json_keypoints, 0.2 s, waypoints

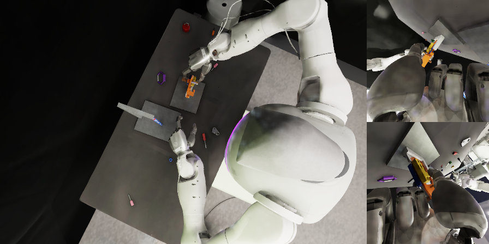R 443 -195 109, -3 51 -86, -99 -13 -4, 44, tips -57 -59 202, -54 -112 201, -29 -70 100, -9 -76 95, 8 -85 85. L 368 21 120, 4 -78 -63, 100 -2 10, 59, tips -53 63 197, -51 132 197, -23 78 97, -4 79 90, 17 85 83. Camera 347 107 1089, 4 -9 -100, -90 -44 0
{"right": {"points": [447.1, -256.1, 212.4, 475.1, -190.6, 110.6, 411.2, -198.8, 108.1], "thumb": [-56.9, -59.1, 201.8], "index": [-53.6, -112.4, 201.3], "middle": [-29.2, -70.3, 100.1], "ring": [-9.1, -75.6, 95.2], "little": [8.5, -85.0, 84.8]}, "left": {"points": [362.6, 114.5, 195.9, 406.8, 20.4, 124.2, 328.5, 22.3, 116.7], "thumb": [-53.2, 63.2, 197.4], "index": [-51.2, 132.1, 197.3], "middle": [-23.5, 77.7, 97.1], "ring": [-3.7, 78.7, 90.5], "little": [16.5, 85.2, 83.2]}}

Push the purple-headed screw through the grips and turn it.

{"right": {"points": [447.9, -257.0, 212.4, 476.3, -190.9, 110.7, 410.2, -199.3, 108.6], "thumb": [-56.9, -59.2, 201.7], "index": [-53.1, -111.4, 201.1]}, "left": {"points": [325.9, 174.1, 181.1, 368.9, 84.0, 103.3, 288.6, 86.3, 97.9], "thumb": [-52.9, 64.1, 197.3], "index": [-50.6, 130.7, 197.2]}}
